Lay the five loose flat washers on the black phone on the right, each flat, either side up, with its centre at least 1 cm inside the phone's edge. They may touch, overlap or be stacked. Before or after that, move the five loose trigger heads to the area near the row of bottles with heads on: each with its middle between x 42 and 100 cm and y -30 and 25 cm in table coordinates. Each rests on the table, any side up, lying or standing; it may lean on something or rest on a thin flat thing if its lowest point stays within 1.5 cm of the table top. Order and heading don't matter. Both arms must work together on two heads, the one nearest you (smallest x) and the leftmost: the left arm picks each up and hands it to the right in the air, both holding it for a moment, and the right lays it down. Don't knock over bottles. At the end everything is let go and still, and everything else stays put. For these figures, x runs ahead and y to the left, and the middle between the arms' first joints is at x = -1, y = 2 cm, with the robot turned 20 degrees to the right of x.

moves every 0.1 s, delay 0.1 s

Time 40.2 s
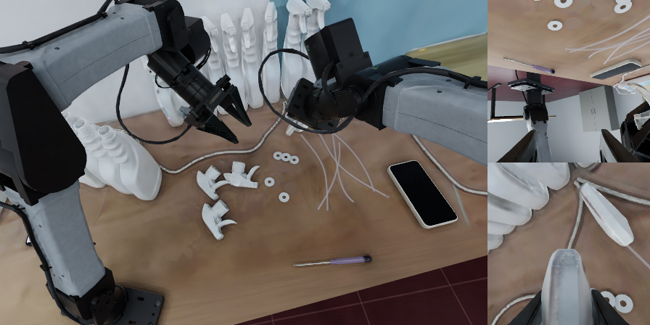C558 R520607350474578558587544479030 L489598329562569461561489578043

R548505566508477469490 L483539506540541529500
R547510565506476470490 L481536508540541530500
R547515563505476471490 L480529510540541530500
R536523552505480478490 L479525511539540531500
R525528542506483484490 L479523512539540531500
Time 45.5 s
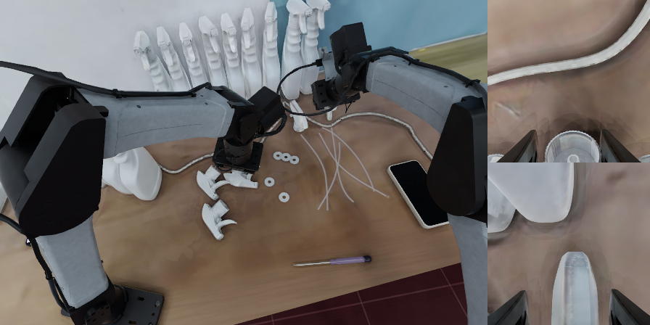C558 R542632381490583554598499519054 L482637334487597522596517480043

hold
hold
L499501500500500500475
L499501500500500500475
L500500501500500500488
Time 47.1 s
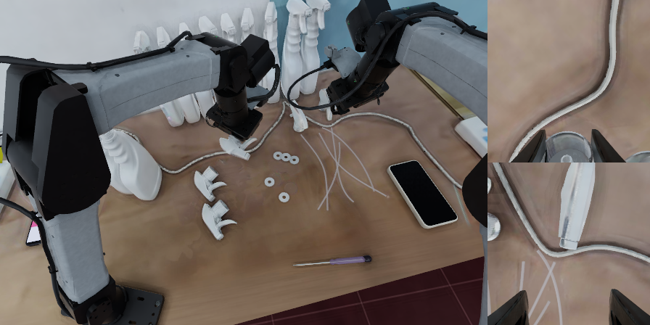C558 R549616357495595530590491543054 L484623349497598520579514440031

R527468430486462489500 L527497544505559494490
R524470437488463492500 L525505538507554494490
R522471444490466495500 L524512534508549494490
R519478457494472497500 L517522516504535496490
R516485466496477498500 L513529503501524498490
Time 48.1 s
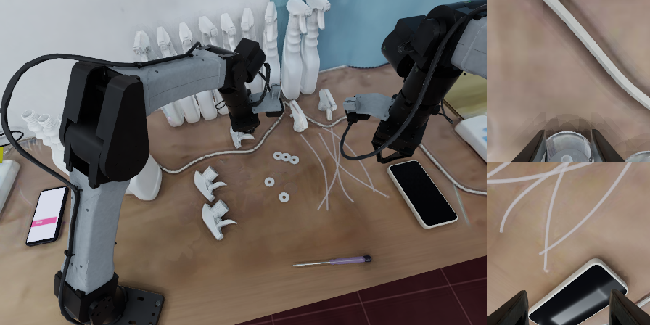C558 R561614324501600497553502585054 L490637365514597520517517403031

R501491500502497500500 L508499498499502497490
R501491500502498500500 L509499498500501497490
R501491500503498500500 L509499498500501497490
R501491500503498500500 L508499498499501497490
R500491500502498500500 L507499499499501497490
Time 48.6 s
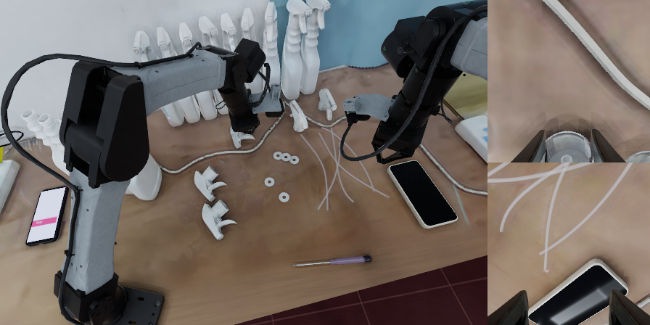C558 R561614324501600497552502585054 L490637365514597520517517403031

R501490499502498500500 L508498499499501497490
R501490499502498500500 L509498498499501497490
R501490499502498500500 L509498498500501497490
R501490500502498500500 L508498498500501497490
R501490500503498500500 L508498498499501497490
R501490500503498500500 L508498498499501497490
R501490499502498500500 L508498498499501497490
R501490499502498500500 L508498498499501497514
R501491499502498500500 L508498498500501497510
R501490499502498500500 L509498498500501497506
R501490499502498500500 L508498498499501497500
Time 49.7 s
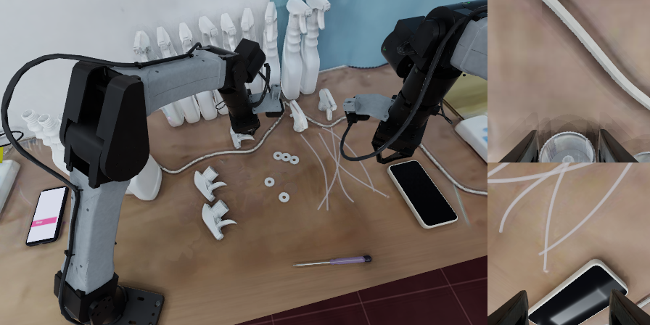C558 R561614324501600497552502585054 L490637365514597520517517403041

R501491499502498500500 L508498499499501497500
R501490500502498500500 L508498499500501497500
R501490499502498500500 L509498498500501497500
R501490500502498500500 L508480500501501496500
R500491500503498500500 L508463501503501495500
R500491500503498500500 L507451500504501494500
R501490499 L508440503507501492500
R501490499 L501434495507498494500
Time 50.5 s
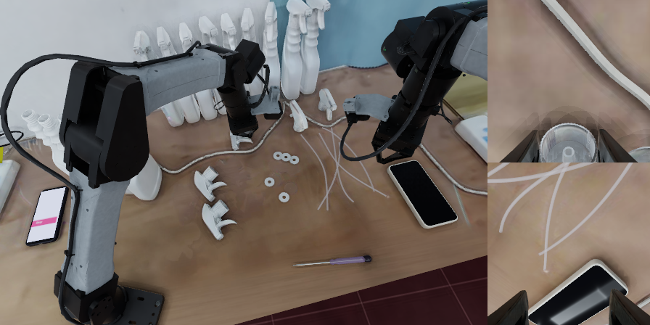C558 R561614324501600497552502585054 L489636362511598515516514402040

R501490499502498500500 L494432488507495496500
R501490499502498500500 L487441473507488495500
R501490499502498500500 L482456459507482495500
R500490499502498500500 L472469445506474494500
R501490500502498500500 L467476437505469494500
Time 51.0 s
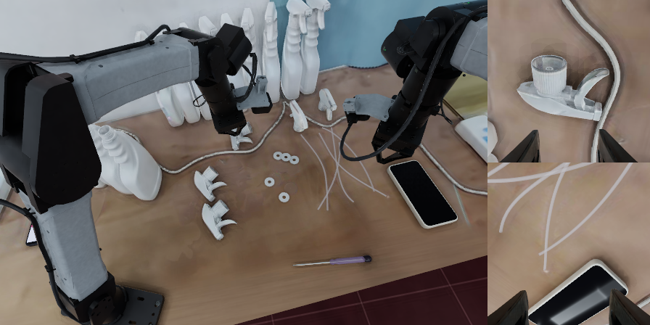C558 R561614324501600497552502585054 L480622352509598520527517405040

R500491501503498500500 L467480439505468494500
R500490501503498500500 L470484448506468493500
R501490500503499500500 L481494465506475494500
R501491500 L488503477505480494500
R501491500 L497509489502488495500
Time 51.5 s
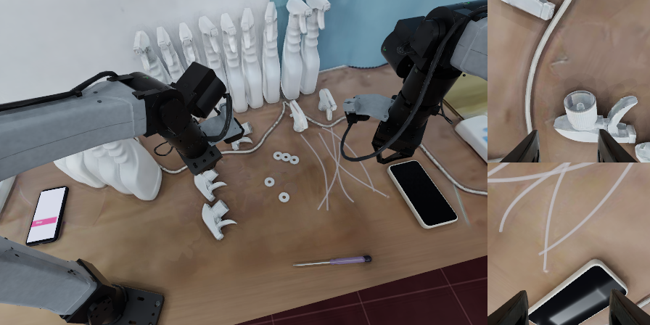C558 R561614324501600497552502586054 L466621329502597525557519420040

R501490499 L501511493499493496500
R501490499 L505502498500497496500
R501490499 L506498499500498496500
R501491499 L506497499500499496500
R500491499 L507497499500499496500
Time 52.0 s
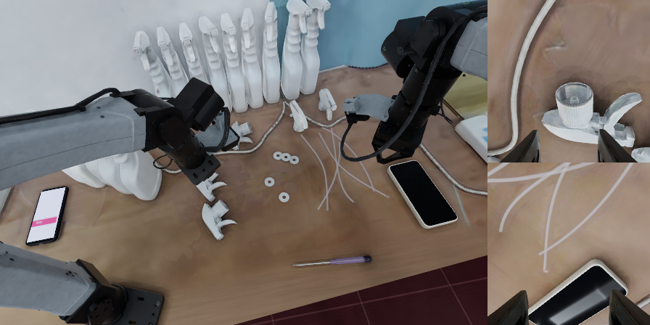C558 R561614324501600497552502586054 L464625326501597525562519424040

R501491499 L507497499500499496500
R501491499 L507497499500499496500
R501491499 L507497499500499496500
R501491499 L507497499500500496500
R501491499 L507497499500500496500
R501491500 L506497499500500497500
R500494500 L506497499500500497500
R500497500 L506497499500500497500
L505497499500499497500
L505497499500499497500
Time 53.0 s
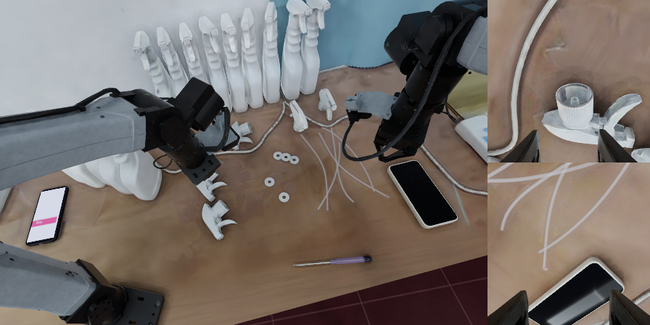C558 R561612324500600499551501586054 L464625327501597525563519424040

L505497499500499497500
L505497500
L505497500
L505497500
L505497500
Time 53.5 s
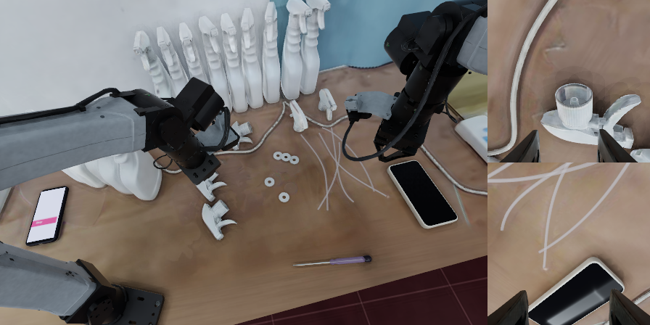C558 R561612324500600499551501586054 L464625326501597525564518425040

L504497500
L504497500
L504497500
L506506502500502497500
L508515504500503497500
L505525504498503499500
L500532504497502501500
L500528504498502501500
L499522503
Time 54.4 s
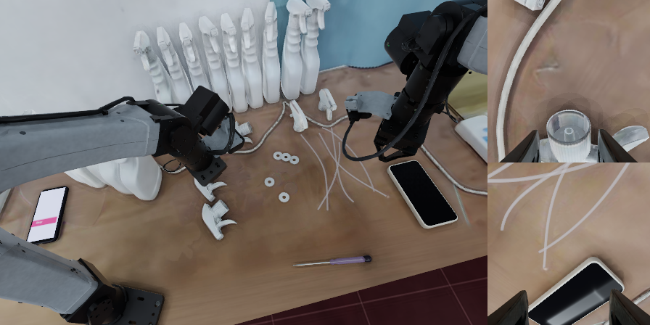C558 R561612324500600499551500586054 L467632329504596526563517424040

L500511503
L501505503500501500500
L501503502
L499504500
L498505498
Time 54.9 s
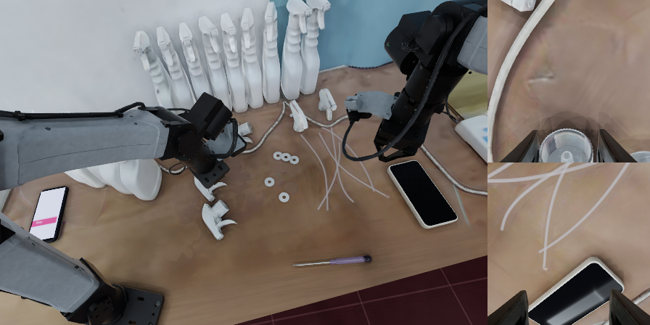C558 R561612324500600499551500586054 L468636330504596526563518424040

L498504498
hold
hold
hold
hold
hold
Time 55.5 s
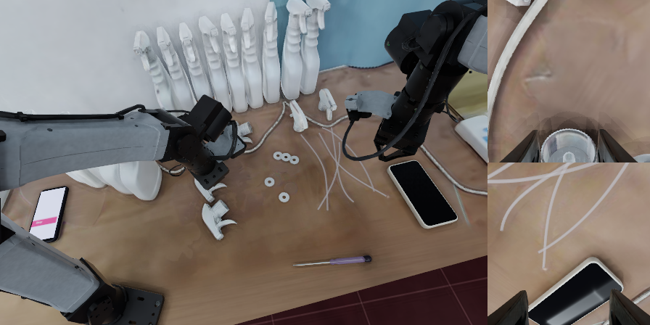C558 R561611324500600500551500586054 L467637329504596526563518424040

L499501500499501501478
L499501500499500501478
L500500500499500500489
L500500500499500500490
L500500500499500500490
L502480504501500499490
L504461507503500497490
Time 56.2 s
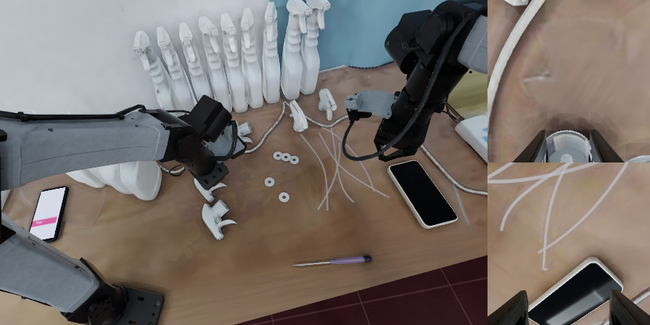C558 R561611324500600500551500586054 L467637329504597525562518423029

L500445518504501495490
L498432532506503492490
L485448549505506493490
L476470558503510496490
L470488564504514498490
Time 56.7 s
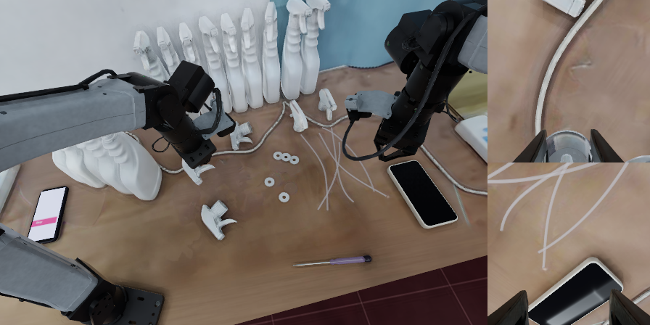C558 R561611324500600500551500586054 L461623337506597523562515423029

L469500565504516499490
L476509555504516498490
L484515547505514498490
L493524523502511500490
L498530506500507502490
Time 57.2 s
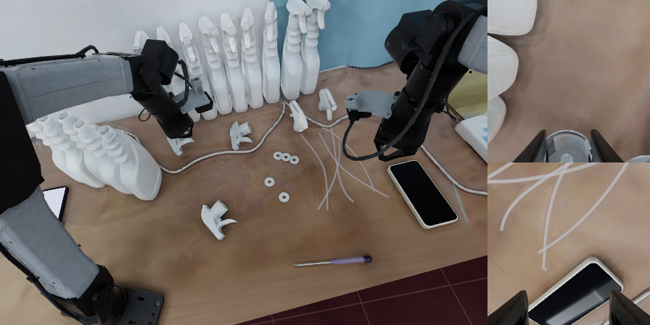C558 R561611324500600500551500586054 L448630359509597524552516416029

L501520498500504501490
L501515495
L502506498
L503501500
L502501499
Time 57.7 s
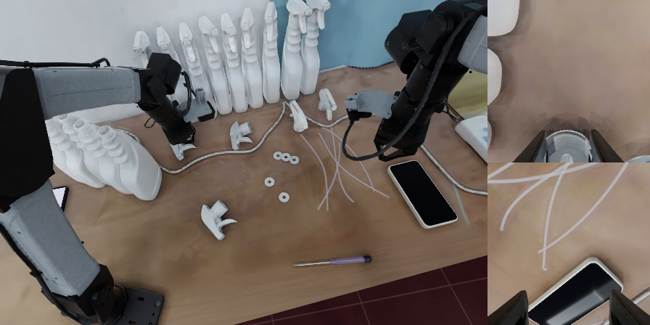C558 R561611324500600500551500586054 L448637359509597524549517414029

L502501500
L502500500
L502500500
L503500500
L503500500
L502500500
L502500500
L503500500
L503500500
L502500500
L503500500500501500514
L503500500500501500512
L503500500500501500507
L502500500
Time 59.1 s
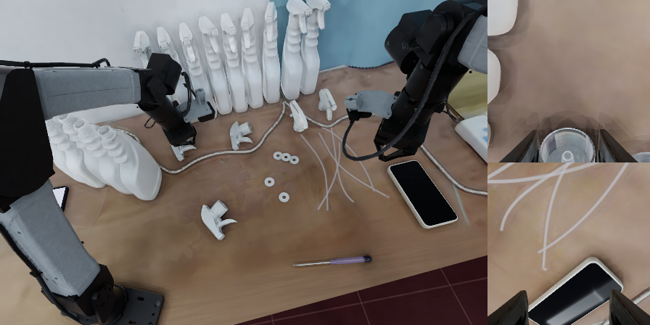C558 R561611324500600500551500586054 L448637359509597524548517414041

L502500500
L502500500
L503484502502500499500
L503468505504500499500
L500456502505500499500
L500444505508500498500
L504437498509499499500
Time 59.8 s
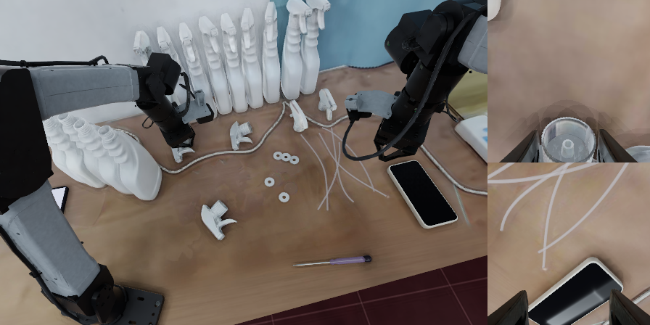C558 R561611324500600500551500586054 L447634356508598519548513413040

L507437490508499500500
L514452469506497501500
L523467454505496501500
L530480435503494500500
L532488427502491500500
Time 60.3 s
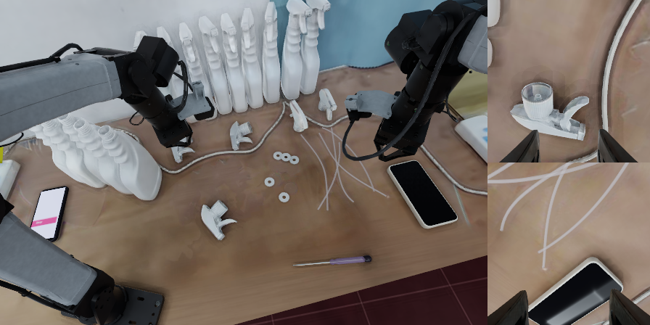C558 R561611324500600500551500586054 L452620343507597522546516413040

L533488427503489499500
L533487428505487499500
L528489437505486498500
L524493445506486497500
L516504464505486497500
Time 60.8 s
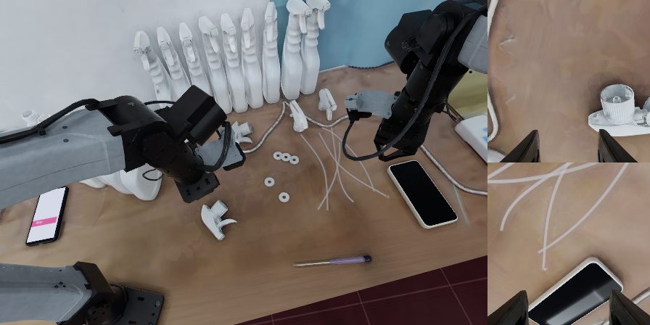C558 R561611324500600500551500586054 L468619312506597522547516413040

L511514477505487498500
L505513492503489498500
L500510497501493499500
L498505501500495500500
L498502501500497500500
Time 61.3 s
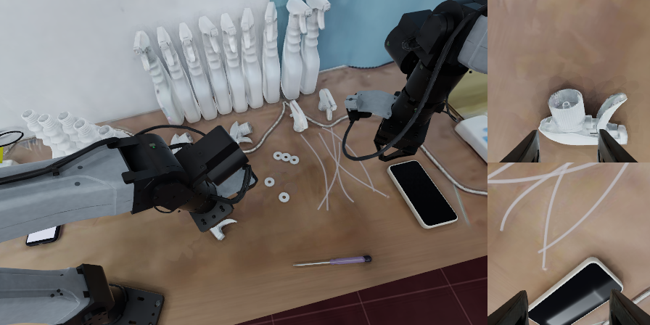C558 R561611324500600500551500586054 L473624303507597524554517418040

hold
hold
hold
L499507505501495500500
L497515510502491500500
L496524511501491501500
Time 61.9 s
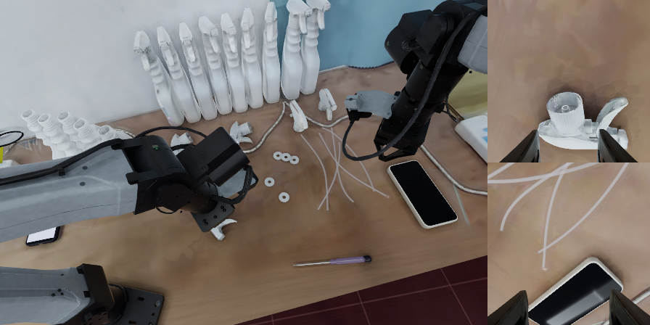C558 R561611324500600500551500586054 L474626304507597524556516419040

L494527512501491502500
L494523510501492502500
L495518509501493502500
L498509506501496501500
L501503505501498500500
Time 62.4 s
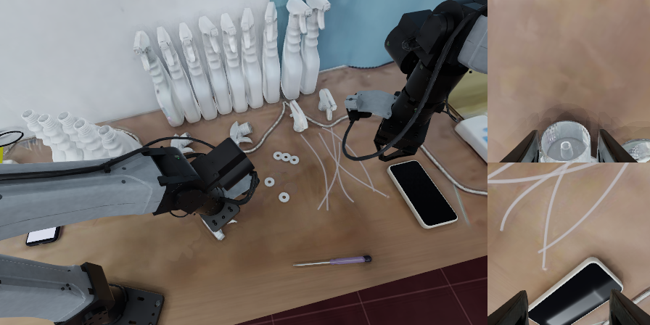C558 R561611324500600500551500586054 L474635306505597525562516423040

L499501503
L497502501500500501500
L496503500
L497502501
L497501501
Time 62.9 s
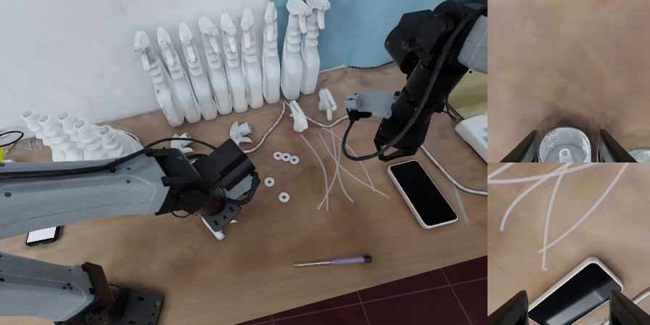C558 R561611324500600500551500586054 L474636306505597525562516423040

L498501501
L498500501
L498500501
L498500501
L498500501
L498500501
L498500501
L498500501
L498500501
L498500501
L498500501501499501478
L499500501501500501478
L499500501500500501489
L499500501500500501489
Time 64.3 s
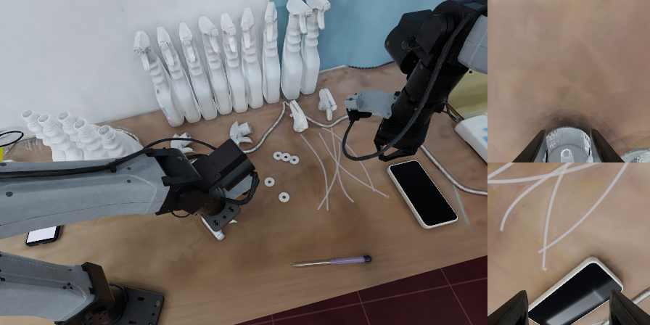C558 R561611324500600500551500586054 L474636307505597525562517424030

L499500501500500500489
L502481503502500498490
L505461505503500497490
L506450520501504496490
L512443538501508493490
L508457559501515493490
L505473569500523494490
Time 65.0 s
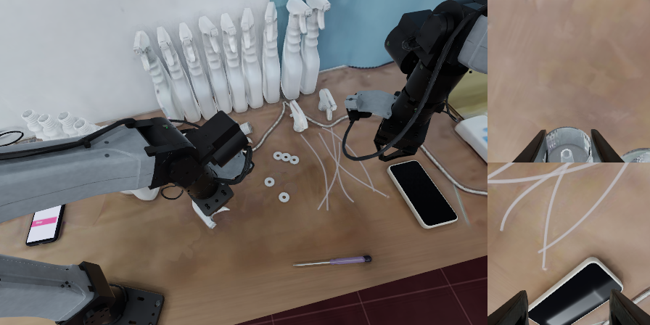C558 R561611324500600500551500586054 L471625313502598522562516423030

L501489575499529497490
L500495574500533497490
L501496575502534496490
L502495576504534495490
L505504567506531494490
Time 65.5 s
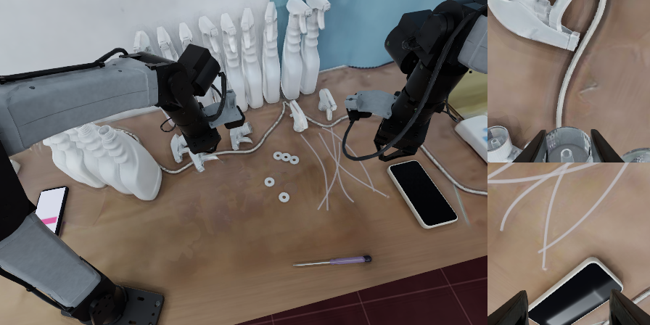C558 R561611324500600500551500586054 L466623345509598518540513409030

L508514558507527494490
L509525531504520496490
L508532511501514499490
L508522500500508499490
L507516495499504499490
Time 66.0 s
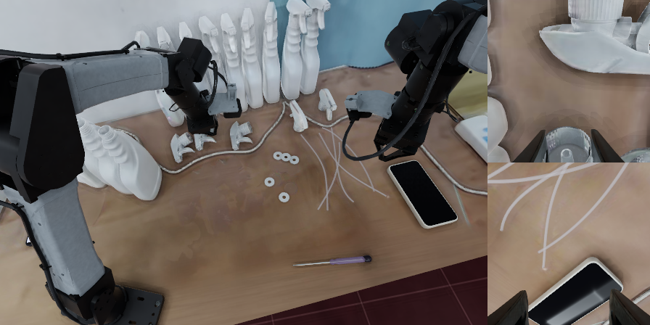C558 R561611324500600500551500586054 L465633361515597520518517403030

L508508496499503499490
L508503498
L508502499
L508502499
L508502499
L507501499
L507501499
L506501500
L506501500
L506501500
L506500500
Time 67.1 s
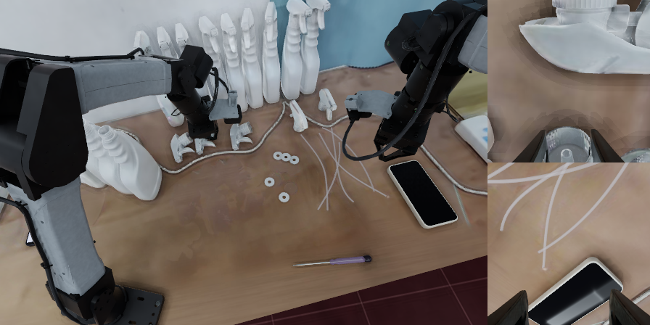C558 R561611324500600500551500586054 L465636361514597518516516403030

L506500500
L506499500
L506499500
L506499500
L506499500
L506499500
R485499506502498502486 L505499501501501498514
R470497511503497505486 L505499500500501498511
R454502515503494506493 L503484502502500498507
R442513516501493507500 L501468504504500498500
R434526517499491507500 L498458503505500498500
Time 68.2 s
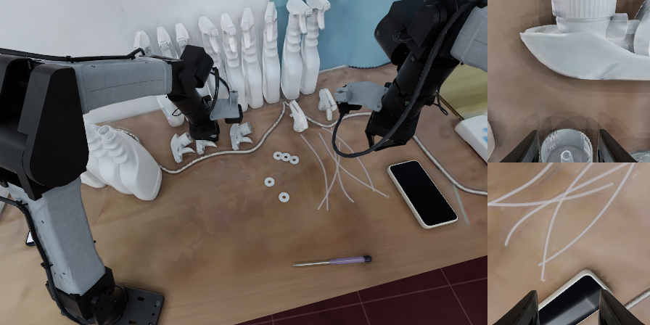C558 R553607328498600506547495588041 L466636360516597518516515402040

R431534517497491507500 L497448505507500497500
R430534515495491507500 L495437501507498496500
R431532513495491506500 L494431498507496495500
R438532511495492506500 L494439478506490494500
R444532508495492505500 L493449459503485494500
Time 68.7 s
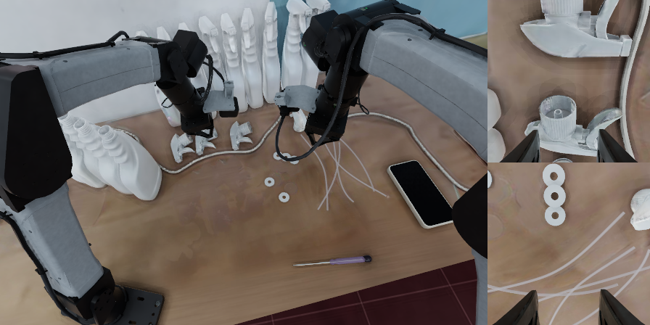C558 R526614337489599509533495594041 L464624356516597516516514402040

R458534506495494504500 L486457440500476492500
R467535507497496504500 L482462433498470491500
R487530503496499501500 L480462431498465490500
R502525501496501499500 L479462432499463489500
R504525498495501498500 L481467439499465489500
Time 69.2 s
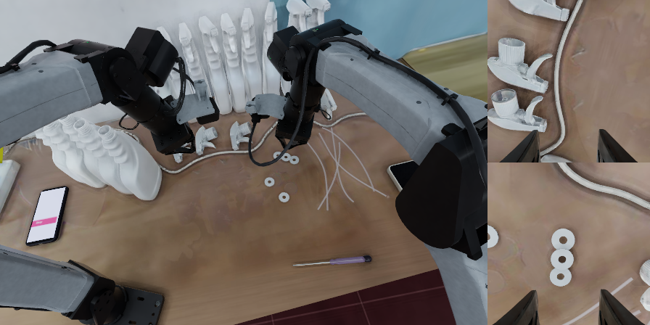C558 R513621340486599508526496597041 L458609332518596520544510411040

R503530496494501497500 L481473446499467490500
R503530495494501497500 L484483458498472492500
R503530495493501497500 L486490465498476494500
R503528494493501497500 L492498482499483496500
R503527494494501497500 L495502494500489497500
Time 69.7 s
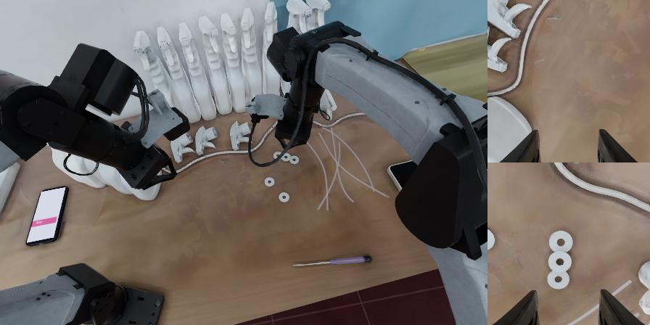C558 R513622340485599508526496596041 L453600312522594524571501430040

R503526494494501497500 L496505500500493499500
R503526494494501497500 L496506501499496500500
R502525495494501498500 L496504500499497501500
R502525494494501498500 L497503499500497501500
R502525494494501498500 L497502499
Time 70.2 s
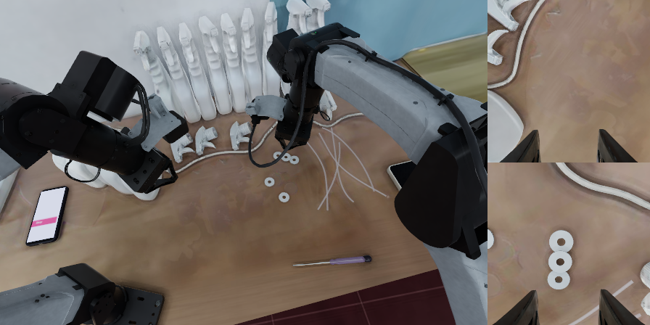C558 R513622340486599508526496596041 L453602312522594524574499433040

R502525494494501498500 L496501499500497501500
R502524494494501498500 L495500500500497501500
R502524495494501498500 L495500500
R502522495494501498500 L496500500
R502520496495500498500 L496500499
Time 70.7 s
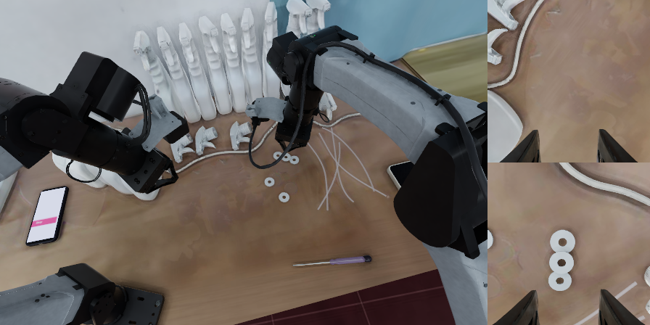C558 R513624340486599507526497596041 L453602312522595524575499433040

R501518496495500498500 L496500499
R501517496496500499500 L496500499
R501516496496500499500 L496500500
R501515496496500499500 L496500500
R501515496496500499500 L496500499
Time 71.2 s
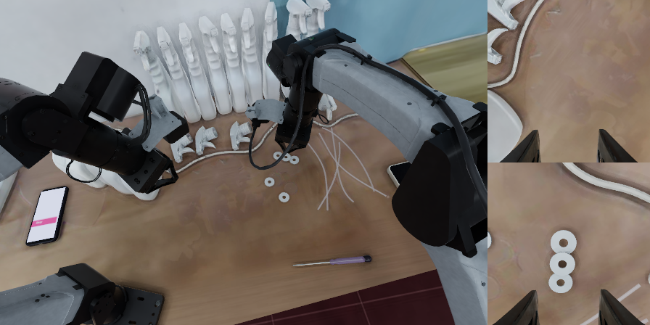C558 R513625340487599506526497597041 L453602312522595524575499434040

R501514496496500499500 L496500499
R501515496496500499500 L496500500
R501515496496500499500 L496500500
R501515496496500499500 L496500499
R501514496496500499500 L496500499
R501515496496500499500 L496500499
R501514496496500499500 L496500499
R501513496496500499500 L496500499
R501513496496500499500 L496499499
R501513496496500499500 L497499499
R501512497497500499500 L498499499
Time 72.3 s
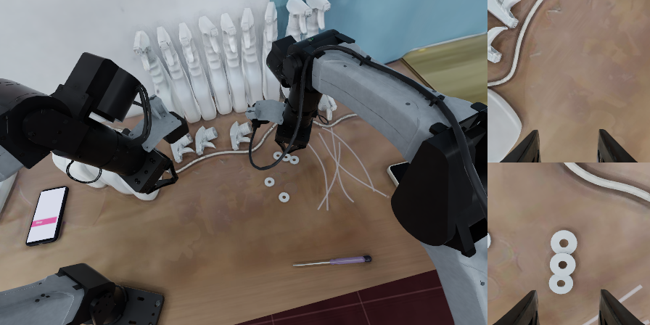C558 R513626340487599506526498597041 L453603312522595523576499434040

R501512497497500499500 L498499499
R501510497497500499500 L498498499
R501509497 L498498500
R501508497 L499498500
R501508497 L499498499
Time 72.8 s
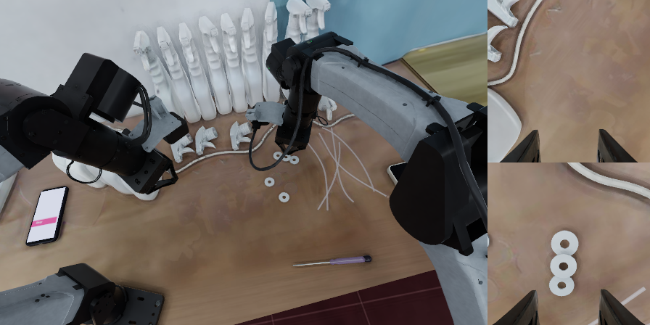C558 R513627340487599505526498597041 L453603312522595523576499435040

R501507497 L499498500
R501507497 L498498500
R501507497 L498498500
R501507497 L499498499
R501507497 L499498500
R501507497 L498498500
R501507497 L498498500
R501507497 L499498499
R501506497 L499498499
R500504498 L499498500
R500503498 L498498500
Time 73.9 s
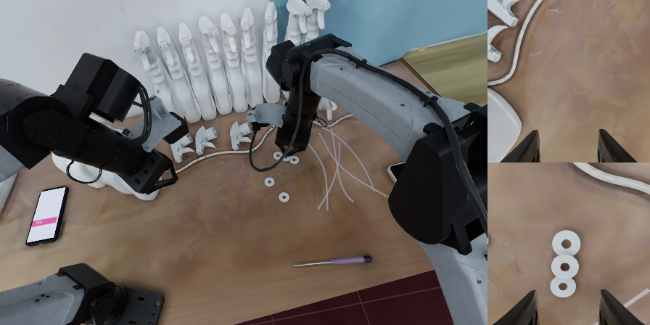C558 R514628339488599504526499597041 L453603312522595523576499435040

R500503499 L498498500
R500502499 L499498499
R500502499 L499498499
L499498500
R496514498 L498498500
R492526497 L498498500
R493530498 L499498500
R495528498 L499498499
R496517499 L499498499
R497506500500500501500 L499498500
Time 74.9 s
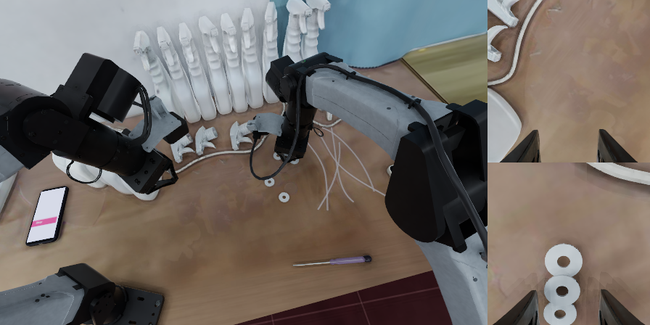C558 R513637340488599503527500596041 L453603312522595523576499435040

R497504500 L498498500
R498505499500500501500 L498498500
R498503498 L499498500
R498502498 L499498499
R498502498 L499498499
R498502498 L499498500
R498502499 L498498500
R498502499 L498498500
R498502499 L499498499
R498502499 L499498499
R498502499 L499498500
R498502499 L498498500
R498502498 L498498500
R498502498 L499498499
R499502498 L499498499
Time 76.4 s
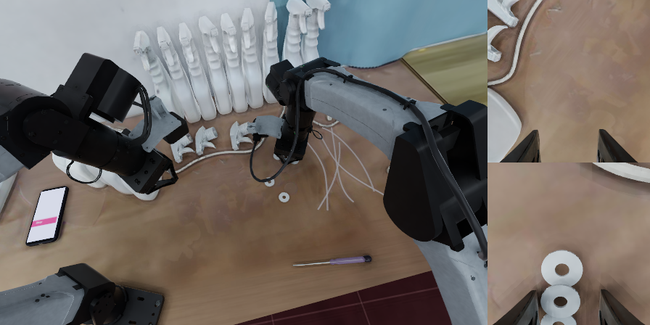C558 R513638340488599504527500596041 L453603312522595523576499435040

R499502498 L499498500
R499502498 L498498500
R499502498499500500476 L498498500
R499502498499500500476 L499498500
R499502497499500500488 L499498499
R500502498499500500494 L499498499
